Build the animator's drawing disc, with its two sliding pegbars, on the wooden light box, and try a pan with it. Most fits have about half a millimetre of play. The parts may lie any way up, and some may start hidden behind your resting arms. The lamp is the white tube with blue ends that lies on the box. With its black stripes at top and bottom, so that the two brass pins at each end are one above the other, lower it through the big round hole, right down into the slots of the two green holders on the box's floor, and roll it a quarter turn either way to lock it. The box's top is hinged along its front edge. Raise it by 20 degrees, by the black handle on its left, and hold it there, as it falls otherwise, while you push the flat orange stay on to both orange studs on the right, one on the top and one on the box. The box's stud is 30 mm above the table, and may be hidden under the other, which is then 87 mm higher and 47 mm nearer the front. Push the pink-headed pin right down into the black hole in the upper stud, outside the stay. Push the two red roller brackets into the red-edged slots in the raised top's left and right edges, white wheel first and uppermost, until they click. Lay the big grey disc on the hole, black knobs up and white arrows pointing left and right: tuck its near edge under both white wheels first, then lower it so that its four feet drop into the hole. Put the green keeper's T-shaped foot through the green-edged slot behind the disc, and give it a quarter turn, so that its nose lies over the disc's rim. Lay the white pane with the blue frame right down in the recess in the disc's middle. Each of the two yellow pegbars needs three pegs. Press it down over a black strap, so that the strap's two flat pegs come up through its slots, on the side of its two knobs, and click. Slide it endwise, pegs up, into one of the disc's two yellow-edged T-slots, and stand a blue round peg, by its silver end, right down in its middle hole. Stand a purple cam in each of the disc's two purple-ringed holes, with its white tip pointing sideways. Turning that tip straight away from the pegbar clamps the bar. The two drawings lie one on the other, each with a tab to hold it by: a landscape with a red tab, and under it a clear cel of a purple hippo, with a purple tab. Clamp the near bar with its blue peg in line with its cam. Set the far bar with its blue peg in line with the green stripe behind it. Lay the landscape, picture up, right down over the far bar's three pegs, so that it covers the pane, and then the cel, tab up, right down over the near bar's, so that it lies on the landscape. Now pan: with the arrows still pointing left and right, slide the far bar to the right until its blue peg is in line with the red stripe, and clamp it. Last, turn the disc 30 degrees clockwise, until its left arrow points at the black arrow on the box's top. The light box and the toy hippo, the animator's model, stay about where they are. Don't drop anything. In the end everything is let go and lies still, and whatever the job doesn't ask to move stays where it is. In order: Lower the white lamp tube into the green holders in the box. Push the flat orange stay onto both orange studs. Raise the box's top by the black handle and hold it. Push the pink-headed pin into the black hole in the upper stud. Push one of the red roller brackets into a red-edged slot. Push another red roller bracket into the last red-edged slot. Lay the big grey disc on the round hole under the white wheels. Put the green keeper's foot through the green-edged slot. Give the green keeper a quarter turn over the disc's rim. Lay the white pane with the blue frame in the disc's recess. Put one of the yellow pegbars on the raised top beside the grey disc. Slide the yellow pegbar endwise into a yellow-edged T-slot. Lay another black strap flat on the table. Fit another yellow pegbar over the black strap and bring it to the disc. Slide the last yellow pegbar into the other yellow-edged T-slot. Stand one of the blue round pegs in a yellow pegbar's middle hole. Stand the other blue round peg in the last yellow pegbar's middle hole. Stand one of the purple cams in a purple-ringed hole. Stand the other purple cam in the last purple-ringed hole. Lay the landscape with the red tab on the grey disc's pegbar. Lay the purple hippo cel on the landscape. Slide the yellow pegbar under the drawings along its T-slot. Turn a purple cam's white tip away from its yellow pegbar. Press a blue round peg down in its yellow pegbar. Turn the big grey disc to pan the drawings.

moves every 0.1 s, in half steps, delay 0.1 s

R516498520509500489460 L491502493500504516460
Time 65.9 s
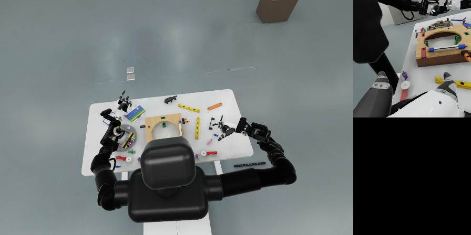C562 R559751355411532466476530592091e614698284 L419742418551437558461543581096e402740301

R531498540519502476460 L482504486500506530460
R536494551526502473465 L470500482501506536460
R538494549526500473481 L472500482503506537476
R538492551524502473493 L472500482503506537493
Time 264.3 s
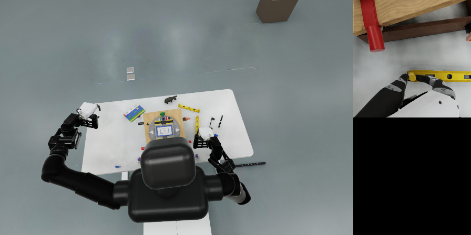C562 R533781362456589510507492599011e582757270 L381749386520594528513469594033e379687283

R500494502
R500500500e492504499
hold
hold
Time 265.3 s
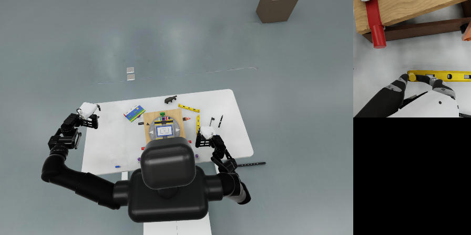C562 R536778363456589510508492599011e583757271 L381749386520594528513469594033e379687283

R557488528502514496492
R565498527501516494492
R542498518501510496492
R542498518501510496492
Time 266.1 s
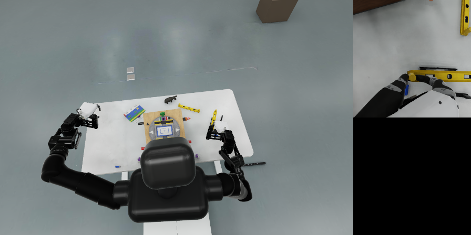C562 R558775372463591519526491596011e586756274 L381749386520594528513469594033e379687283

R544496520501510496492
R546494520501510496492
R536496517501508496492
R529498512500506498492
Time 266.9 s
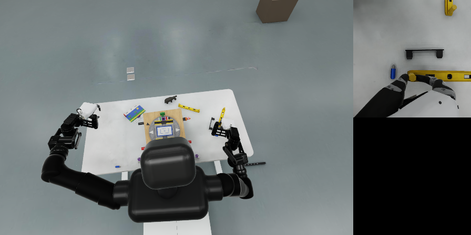C562 R570775377467592522535490593011e587754276 L381749386520594528513469594033e379687283

R500514500
R502514500
R502514500
R504512501
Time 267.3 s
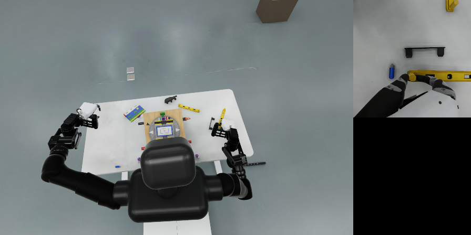C562 R570778377468592523535489593011e586755275 L381749386520594528513469594033e379687283

R504508501
R502504500
hold
hold
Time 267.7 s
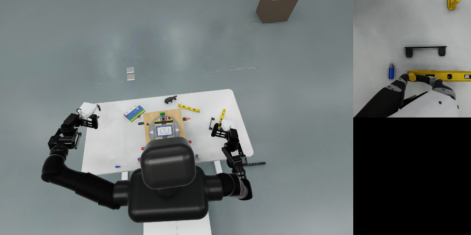C562 R570780377467592523535490593011e586755274 L381749386520594528513469594033e379687283

hold
R502502500
R502502498
R500506498
R500510500
R500512500
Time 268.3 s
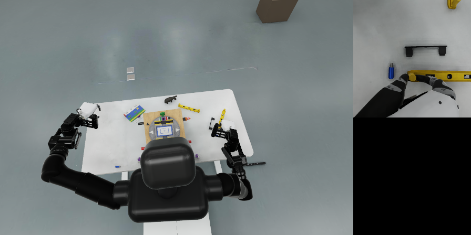C562 R570780377468592523535489593011e586755274 L381749386520594528513469594033e379687283

R500510498
R500512500
R500510500
R500510500
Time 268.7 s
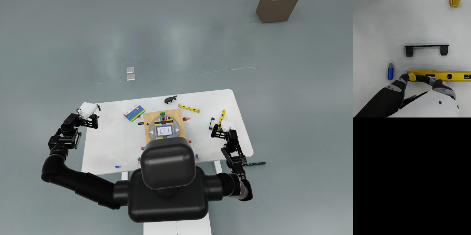C562 R571782377468592523535489593011e586755273 L381749386520594528513469594032e379687283

R500512500
R500514498
R498514498498502502492
R498514498
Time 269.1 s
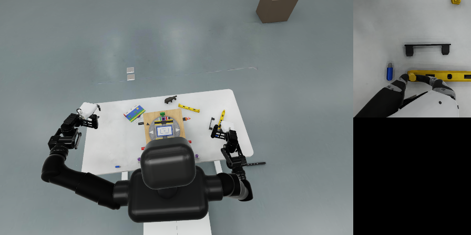C562 R571784377468592523535489593011e586755273 L381749386520594528513469594032e379687283

R498512500498500502492
R500510502
R500508502
R500506500
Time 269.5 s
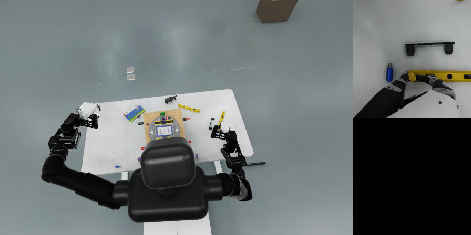C562 R571787377467592522536491593011e586755273 L381749386520594528513469594032e379687283

R498508498
R498508498
R500510498
R500510498
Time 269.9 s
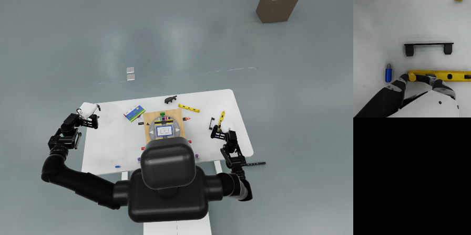C562 R571787378467592523536490593011e586755273 L381749386520594528513469594032e379687283

R500500500500500500492
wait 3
R500482500
R500462500
R498446504
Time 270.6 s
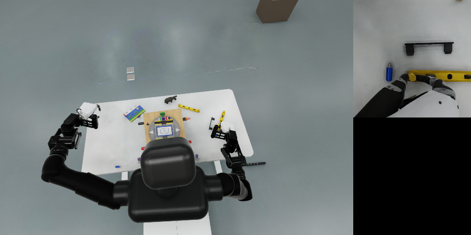C562 R571785377467592522536491593011e586755273 L381749386520594528513469594032e379687283

R498446504
R498466504
R498486504
hold
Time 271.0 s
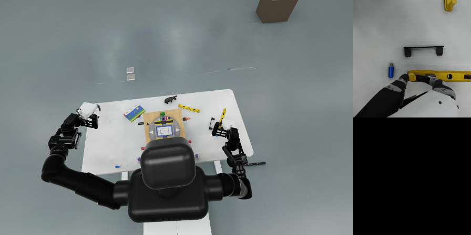C562 R571777378467592522536490593011e586755276 L381749386520594528513469594032e379687283

R500496502
R500496502
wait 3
R481470493502490498492
R461440487502478496492
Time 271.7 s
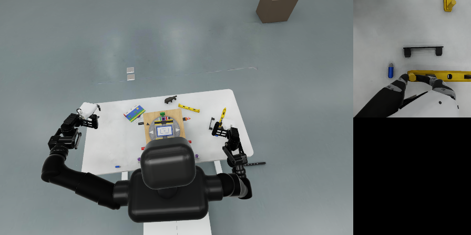C562 R570776377467592522535490593011e587755276 L381749386520594528513469594032e379687283

R445426485507470495492
R440428484507466495492
R436436480507462495492e544462522
R436440482507462493492e552452523
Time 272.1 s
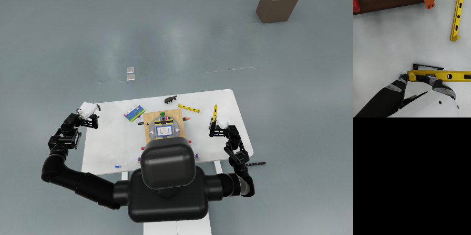C562 R557763373464592517512487598011e590752280 L381749386520594528513469594032e379687283

R442450480507464491492
R442452482507464491492
R438460480505464493492e536450531
R440462484507466495492e538444531
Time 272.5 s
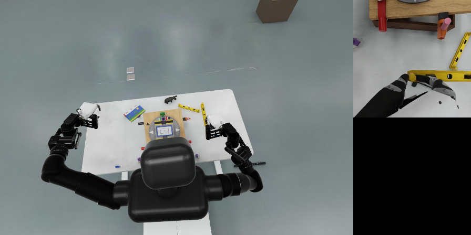C562 R543753368464593510484484597011e598744285 L381749386520594528513469594032e379687283

R471472494507480493492
R465474491507478495492
R446476483505470495492e520452531
R463480491504478497492e523450523
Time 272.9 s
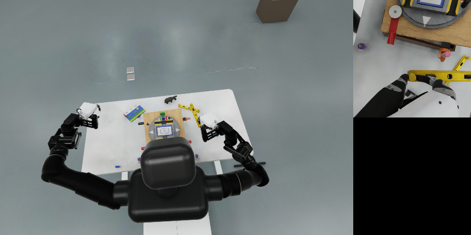C562 R532749364465594505464482592011e602736290 L381749386520594528513469594032e379687283

R468474496509480495492
R449480485507470495492
R461482491504478497492e509460527
R460482495504478497492e506454531
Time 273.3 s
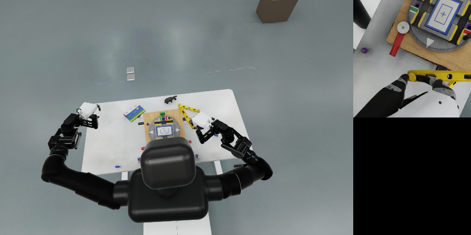C562 R523745360467594501447480583011e604729296 L381749386520594528513469594032e379687283

R453480492509472495492
R464480495508480499492
R457486492506478499492e492474533
R441492486505468495492e482468546
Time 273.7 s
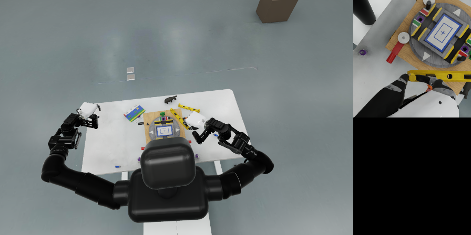C562 R515744357470595498433480572011e604723302 L381749386520594528513469594032e379687283

R462480497506480497492
R456482496508480499492
R440496484504468497492
R455492488502476500492e480482532
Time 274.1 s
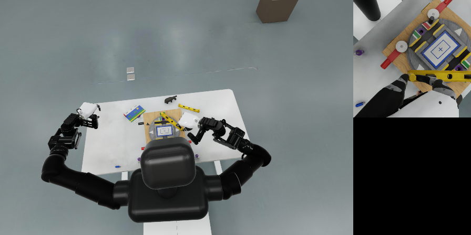C562 R505743354474597496420481557011e600719310 L381749386520594528513469594032e379687283

R453490492506478501492e478480531
R443500487506470497492
R455496490504478499492
R453498490504478499492
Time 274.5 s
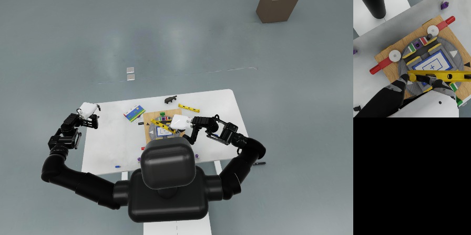C562 R496743350477597493411481541011e594716317 L381749386520594528513469594032e379687283

R440508484504468497492
R453500486504476501492
R453502488504478501492
R442516484504470497492
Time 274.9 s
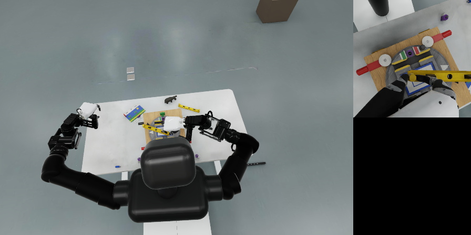C562 R487745347480598492405482524011e587715323 L381749386520594528513469594032e379687283

R451508486504476499492
R451510486504478499492
R444526483504470497492
R452518484502476498492e453478524
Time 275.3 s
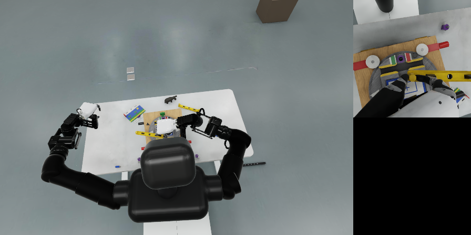C562 R478749344484598491401485506011e578714328 L381749386520594528513469594032e379687283

R457520488502480498492e459476519
R460524495506482499492
R461528491504482499492
R467526488502484498492
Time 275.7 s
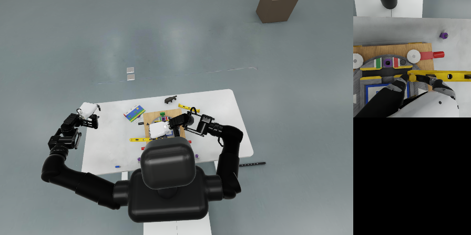C562 R470755342488599491401487491011e570711332 L381749386520594528513469594032e379687283

R477516493500490500492e475478509
R488514498e487476506
R494508513
R499514510
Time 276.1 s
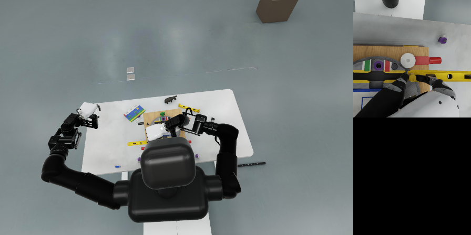C562 R467759341488599491402487485011e565709333 L381749386520594528513469594032e379687283

R498516504
R498516502e494486503
R498514504e494482503
R496502512
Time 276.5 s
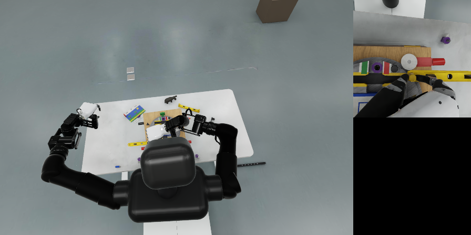C562 R467762341489599490402487485011e564709334 L381749386520594528513469594032e379687283

R499508508
R498508502
R498506500
Re496490501
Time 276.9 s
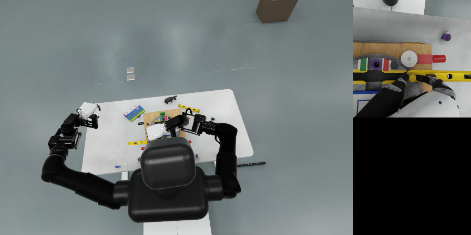C562 R466763342488599491402487485011e564708334 L381749386520594528513469594032e379687283

Re498488502
R498496504
hold
hold
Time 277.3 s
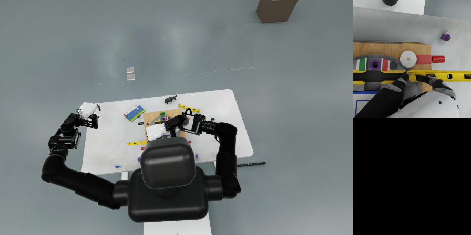C562 R466763342488599491402487485011e563707334 L381749386520594528513469594032e379687283

hold
hold
hold
hold
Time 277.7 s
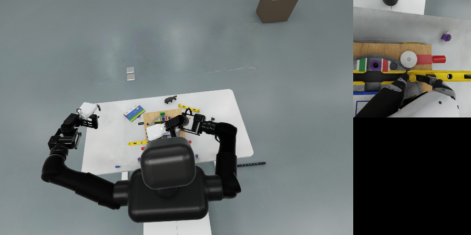C562 R466763342488599491402487485011e563707334 L381749386520594528513469594032e379687283

hold
R500500502502500498492
R498500504
R496502503502500498492
R494504503504500499492
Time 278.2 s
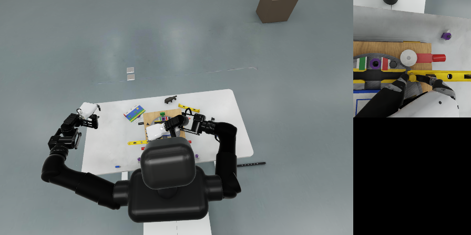C562 R466763343489599492402487485011e563706334 L381749386520594528513469594032e379687283

R496506501e492484503
R500506500e494482501
R498500504
R499504504
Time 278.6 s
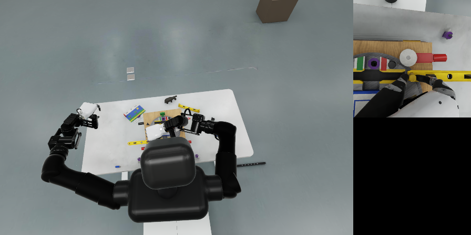C562 R466764343489599493402488485011e562704334 L381749386520594528513469594032e379687283

R500508502
R500510500
R500508498
R500504498e496490501
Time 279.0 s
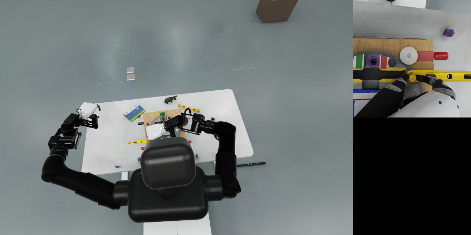C562 R466765344489599494402488485011e562704335 L381749386520594528513469594032e379687283

R500504498e496490501
hold
hold
hold
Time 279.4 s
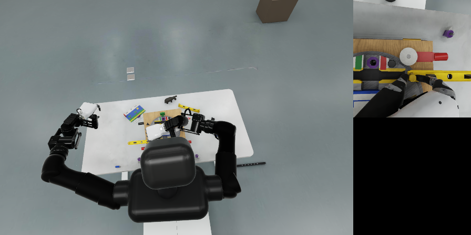C562 R466765344489599493402488485011e561703335 L381749386520594528513469594032e379687283

R506502501
R510502501500502498492
R510504501
R512504502
R514504502501500496492
R512504502e500482500
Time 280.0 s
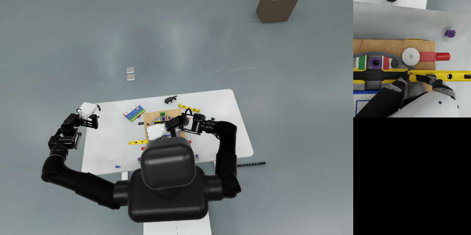C562 R467765344489599494402488485011e562703334 L381749386520594528513469594032e379687283

R512504502e502480500
R500500500500500500492
R500500500
hold
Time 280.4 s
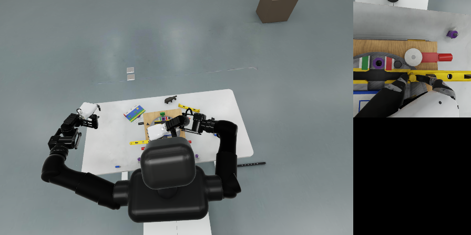C562 R468765344490599494402489485011e562701334 L381749386520594528513469594032e379687283

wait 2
R500502500
R502502500
R506502501
R510502501
R510502501e502486498
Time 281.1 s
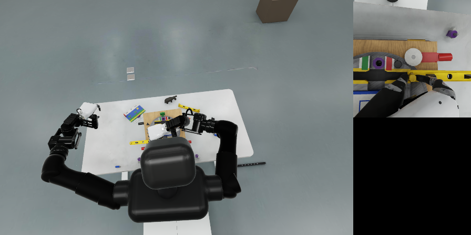C562 R468765344489599494402489485011e563700334 L381749386520594528513469594032e379687283

R510502501e500484500
R500500500500500500492
R500500500
hold
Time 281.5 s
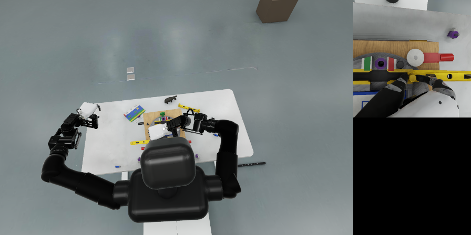C562 R469765344489599493402488486011e563699334 L381749386520594528513469594032e379687283

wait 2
R500502500
R502502500
R506502501
R510502501
R512502502
R512502502e502486498
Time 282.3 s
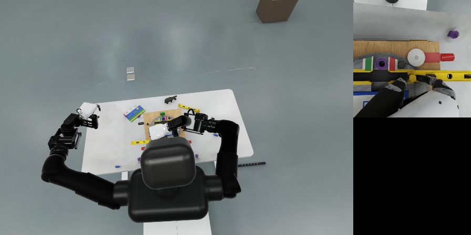C562 R470765344488599493402487486011e564699334 L381749386520594528513469594032e379687283

R510502501e500484498
R512502502
R512502502
R512502504
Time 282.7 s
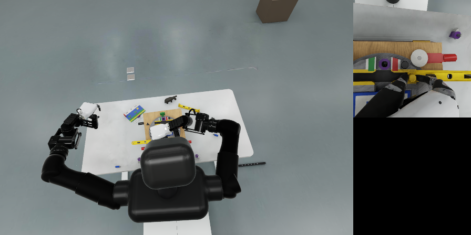C562 R471766344488599493402487486011e565697334 L381749386520594528513469594032e379687283

R512502504
R512502502
R512502502
R512502502
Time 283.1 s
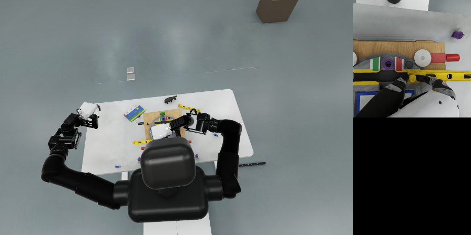C562 R473766344488599493402487486011e566696334 L381749386520594528513469594032e379687283

R512502502e502486498
R512502504e500484498
R512500504
R510500503
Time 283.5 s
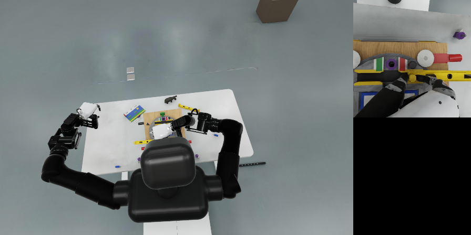C562 R475766345488599492402487486011e566695333 L381749386520594528513469594032e379687283

R506502503
hold
hold
R502500502502500498519
R502500502502500498519
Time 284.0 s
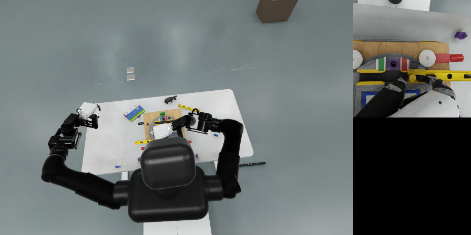C562 R475766345488599493402487486011e567695333 L381749386520594528513469594032e379687283

R502500500500500498511
hold
R502496500502498498500
R506496501505496495500
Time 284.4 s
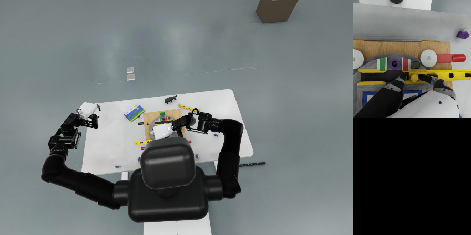C562 R476766345490599493402489486021e567694333 L381749386520594528513469594032e379687283

R510498499502496496500
R512500500
R514500500e502484496
R510502499e498484498
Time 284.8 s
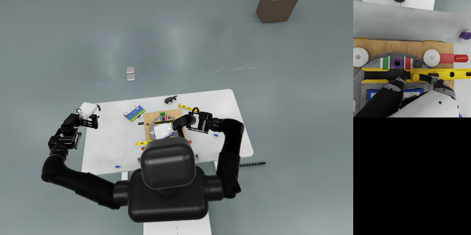C562 R478766345492599494402491484021e567693333 L381749386520594528513469594032e379687283

R504494502
R506496501
R510498499
R508500499
